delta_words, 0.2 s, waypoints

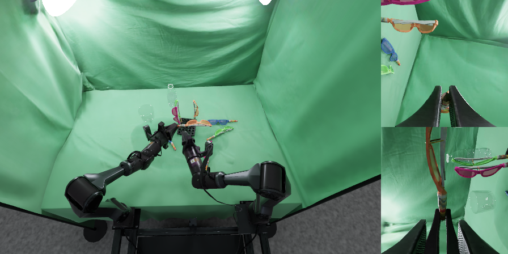R -37 793 442, -32 17 93, 1 98 -18, 27. L -87 800 501, 63 13 77, -1 -98 18, 9. Camera 1026, -1 85 53, 100 2 0

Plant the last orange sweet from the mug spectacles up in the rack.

R near 1 tipaway 0 open 1 L right 1 down 2 near 1 tipaway 0 close 9
